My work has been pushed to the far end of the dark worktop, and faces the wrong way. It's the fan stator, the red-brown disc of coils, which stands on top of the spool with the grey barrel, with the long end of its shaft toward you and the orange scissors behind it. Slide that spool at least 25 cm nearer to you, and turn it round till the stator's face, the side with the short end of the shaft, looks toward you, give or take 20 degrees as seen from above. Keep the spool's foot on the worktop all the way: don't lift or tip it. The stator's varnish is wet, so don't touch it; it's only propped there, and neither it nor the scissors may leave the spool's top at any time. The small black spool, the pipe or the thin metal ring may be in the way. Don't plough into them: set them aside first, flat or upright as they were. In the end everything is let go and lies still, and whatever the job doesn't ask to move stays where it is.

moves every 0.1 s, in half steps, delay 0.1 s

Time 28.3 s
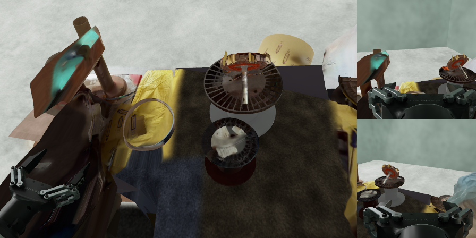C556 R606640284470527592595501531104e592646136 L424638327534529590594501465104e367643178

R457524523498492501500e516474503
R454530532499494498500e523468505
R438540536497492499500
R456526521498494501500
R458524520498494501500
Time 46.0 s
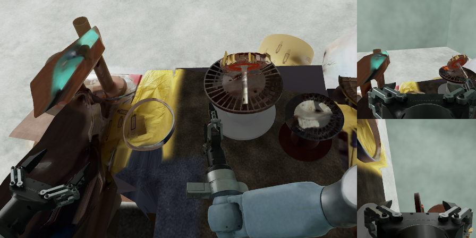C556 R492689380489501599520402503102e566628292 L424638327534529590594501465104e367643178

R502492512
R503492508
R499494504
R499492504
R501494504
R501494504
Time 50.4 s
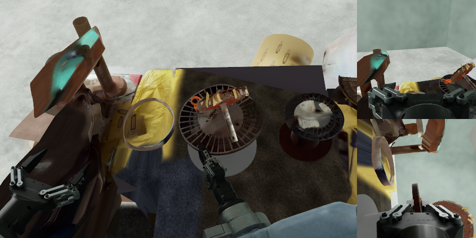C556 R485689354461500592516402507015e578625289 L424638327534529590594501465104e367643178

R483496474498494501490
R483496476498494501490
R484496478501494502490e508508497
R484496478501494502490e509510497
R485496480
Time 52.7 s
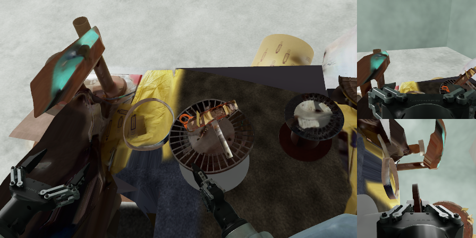C556 R481689338450501586515401509015e581626288 L424638327534529590594501465104e367643178

R480498429499484503490
R480498429501484502490
R484498427501484502490
R486498427498484501490e518508492
R488498426498482501490e523504488
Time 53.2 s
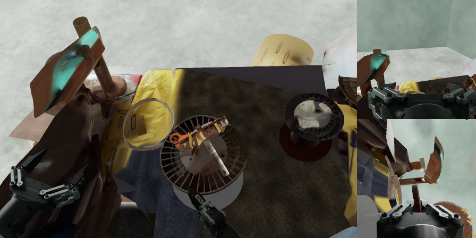C556 R478689322439500580514401510014e584627286 L424638327534529590594501465104e367643178

R490496427498480501490
R496496432499476503490
R504498437498472501490e527468487
R514498455498470501490e536458482
R520498470498470501490
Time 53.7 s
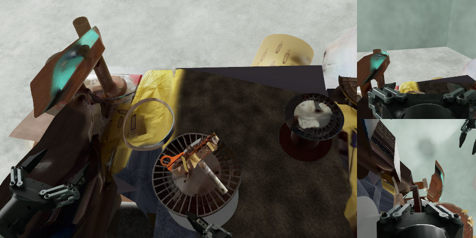C556 R477689307425500566512402514014e589623283 L424638327534529590594501465104e367643178

R525498485502470499490
R528498495502470499490e527452480
R530498501502472499490e532460477
R533498504502474499490
R534498508504474499490
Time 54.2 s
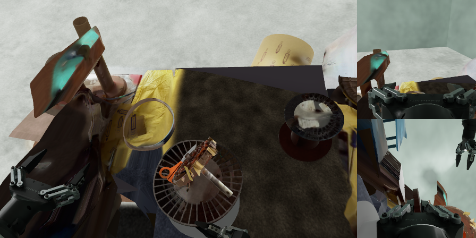C556 R483689302409500542508402518014e595611279 L424638327534529590594501465104e367643178

R535498511504474499490
R534498514502474499490e513482487
R532498514502474499490e516490486
R534498518504476499490
R533498523504476499490
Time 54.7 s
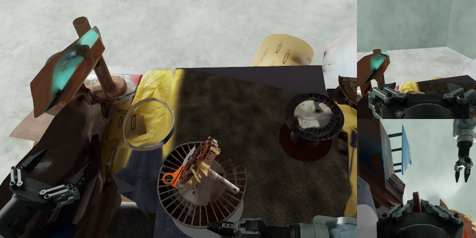C556 R490689300401500516503402519014e597606277 L424638327534529590594501465104e367643178

R533498523502474499490
R531498523503478501490e515518493
R521498525504488501490e527522485
R517498524503492501490
R516498522502490499490
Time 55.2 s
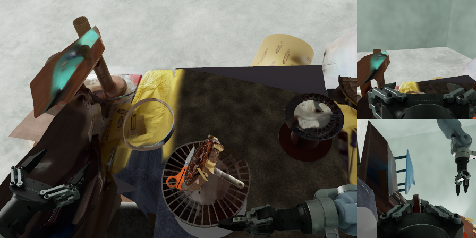C556 R496689301400500495499402519013e598608277 L424638327534529590594501465104e367643178

R516498522502490499490
R513498521503492501490e511518496
R510498518e518520490
R511498520501498502490
R513498519500494500490
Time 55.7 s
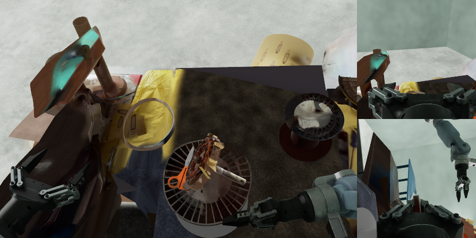C556 R498689302401500485497402518013e598611277 L424638327534529590594501465104e367643178

R511498520500494500490
R506498517e506510498
R503498516e511508494
R503498516
R503498516
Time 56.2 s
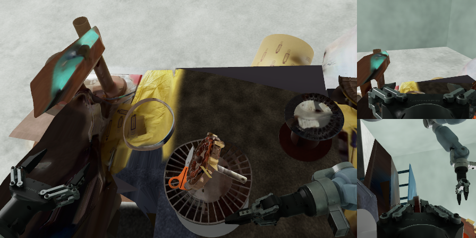C556 R499689303402500480496402519012e598613278 L424638327534529590594501465104e367643178

R503498516
R503498516
R503498516
R503498516
R503498516503504501524
R503498516503504501524
R503500514502504499520
R502504506501502497506
R503504503
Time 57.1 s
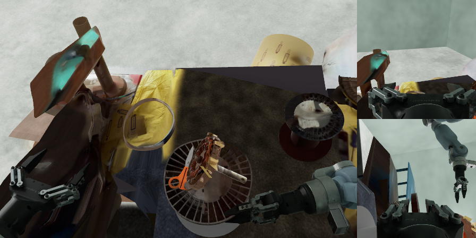C556 R499688305402500481497402518034e598613278 L424638327534529590594501465104e367643178

hold
hold
R496502499500508500500
R489502499500516500500
R480500492498524501500
R474496492498532501500
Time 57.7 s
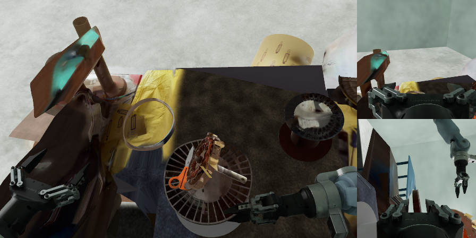C556 R499689306400501491498402517035e600612276 L424638327534529590594501465104e367643178

R472496486498534501500
R471494484497532503500
R470494487497532503500
R470496491496534501500e533520472
R469496489496534501500e530528475
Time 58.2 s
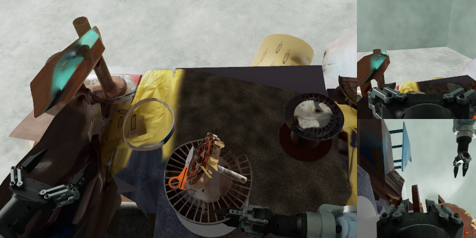C556 R493689307403501523503401517035e608612270 L424638327534529590594501465104e367643178

R470494491497534503500
R470496491499532503500
R470496493499532503500
R471496495497534503500
R469496496497534503500
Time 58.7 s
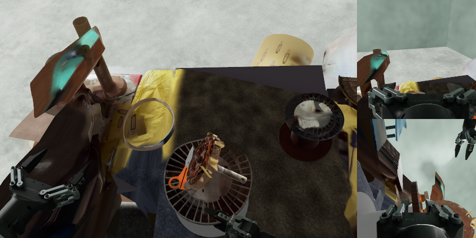C556 R488689309415500553508401514035e611621267 L424638327534529590594501465104e367643178

R471496495497530503500
R473496494497524503500
R478496497499520503500
R485496494499510503500
R488496496499508503500e470510525
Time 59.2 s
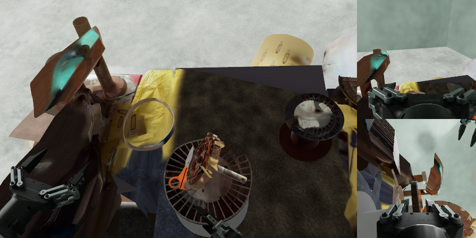C556 R483689309430501572512402513035e606635270 L424638327534529590594501465104e367643178

R490496501501512502500e462512532
R482496498501512502500
R485500501499514503500
R484498497500510500500e396468573
R485494494e441476539
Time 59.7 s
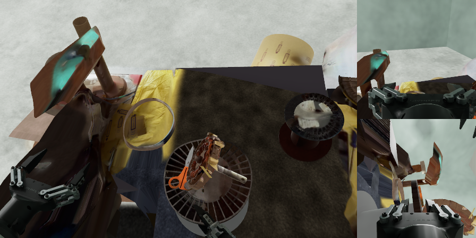C556 R481689311440501580515402512035e594636279 L424638327534529590594501465104e367643178

R494496496
hold
R497496497
R497498497
hold
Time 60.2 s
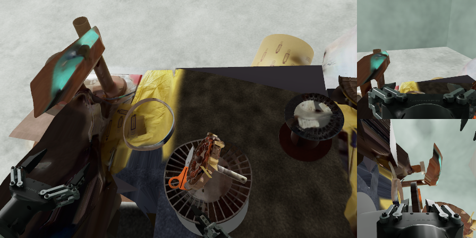C556 R480689310441500580514402511035e587633284 L424638327534529590594501465104e367643178

hold
hold
R500500500500500500465
R500502500500500500465
R500502500500500500476
